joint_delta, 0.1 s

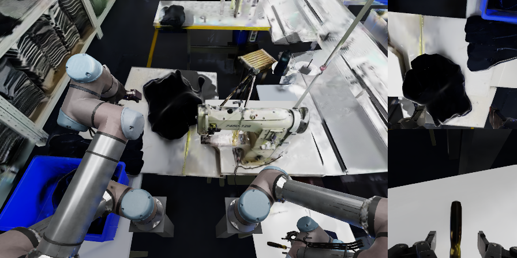R joints -43 -45 143 -169 -100 -30, -121 -482 -93, 7 33 -94, 98 -19 0, 60. L joints 72 -127 113 -102 -82 -16, 368 291 516, 46 0 -89, -2 100 -1, 87. Camera -157 5 1097, 55 1 -83, 1 -100 0

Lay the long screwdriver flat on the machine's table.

R492594492410496487499
